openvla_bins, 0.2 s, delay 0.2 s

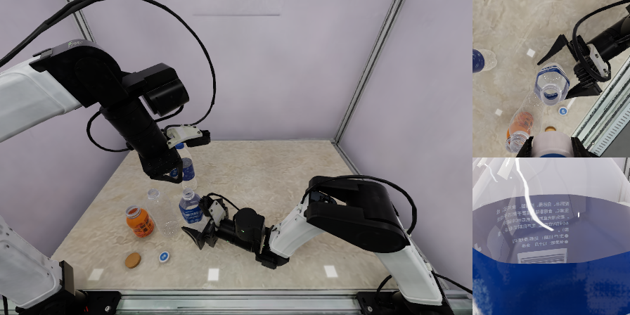R -125 178 534, -91 -24 35, 42 -58 69, 93. L -142 39 407, 19 65 74, 52 57 -63, 29. Camera 574, 0 -76 -65

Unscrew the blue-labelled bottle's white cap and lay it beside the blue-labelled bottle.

152 120 117 121 117 119 254 131 154 132 137 157 168 45
